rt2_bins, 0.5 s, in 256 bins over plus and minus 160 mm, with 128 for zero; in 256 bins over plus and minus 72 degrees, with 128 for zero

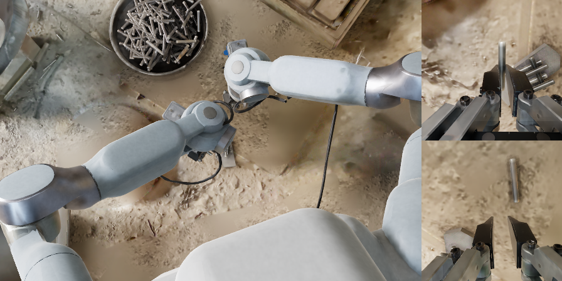R 395 -153 51, -1 0 -100, -14 -99 0, 16. L 325 -27 67, 1 2 -100, 61 -79 0, 8. Camera 106 32 1438, 17 -6 -98, -34 -94 0

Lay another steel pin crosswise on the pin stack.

0 146 114 113 128 128 135 214 122 98 122 128 127 172 255
